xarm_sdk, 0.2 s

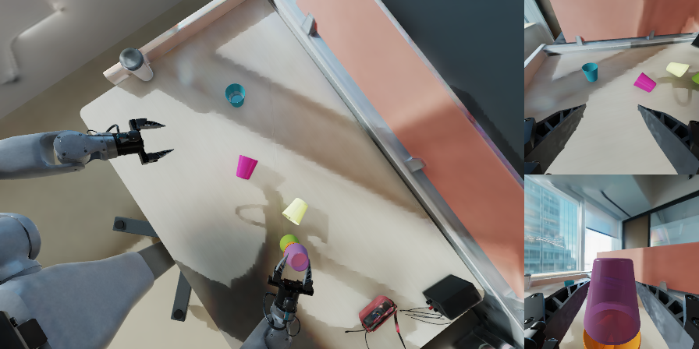R 481 -253 224, 75 63 20, 64 -77 1, 63. L 352 302 184, 78 -20 -60, -26 -97 0, 83. Camera 506 -28 997, 5 6 -100, 82 -57 0
right.set_servo_cartesian([480.7, -253.2, 223.7, 1.7, -78.4, -142.1])
right.set_gripper_position(653)
left.set_servo_cartesian([352.3, 301.7, 184.3, -179.6, -53.4, -15.2])
left.set_gripper_position(850)

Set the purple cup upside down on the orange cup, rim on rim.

right.set_servo_cartesian([480.3, -253.6, 221.0, 1.9, -78.6, -142.1])
right.set_gripper_position(581)
